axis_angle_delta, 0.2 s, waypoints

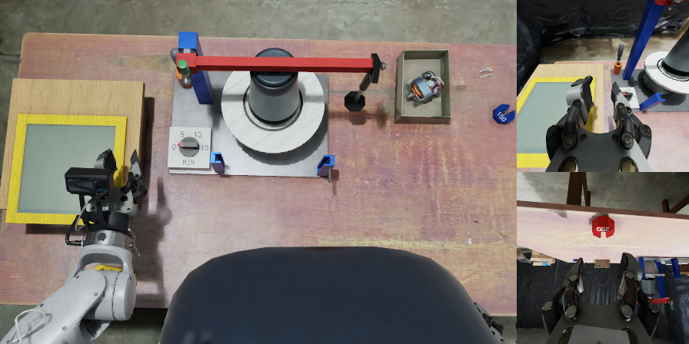R 98 -371 80, 57 7 -82, -12 99 0, 63. L 360 270 208, 97 0 -26, 0 -100 0, 30. Camera 188 23 1067, 17 0 -98, 3 -100 0

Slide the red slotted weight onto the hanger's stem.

right position: 0.0 0.0 -0.1; rotation: 0.14 -0.43 -0.89 0.1; gripper: 6.4
left gripper: 3.2
